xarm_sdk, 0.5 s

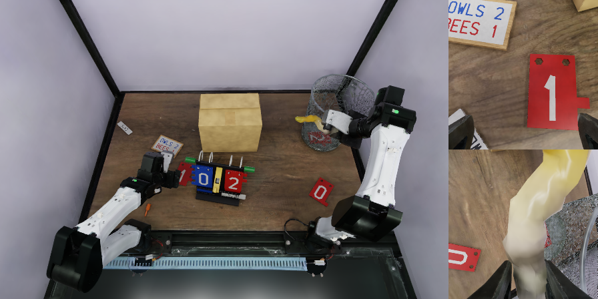R 296 -351 294, 48 25 -84, 86 -32 40, 25. L 257 234 76, 60 -15 -78, -25 -97 0, 81. Camera -172 3 959, 52 1 -86, 0 -100 -1
right.set_servo_cartesian([295.5, -351.3, 293.9, 154.5, -21.9, 79.8])
right.set_gripper_position(226)
left.set_servo_cartesian([257.2, 234.4, 76.4, -179.7, -38.5, -14.9])
left.set_gripper_position(735)

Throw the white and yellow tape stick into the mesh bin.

right.set_servo_cartesian([326.0, -366.5, 346.5, 152.3, -34.1, 69.1])
right.set_gripper_position(0)
left.set_servo_cartesian([310.7, 189.9, 52.0, -179.7, -41.2, -19.3])
left.set_gripper_position(744)
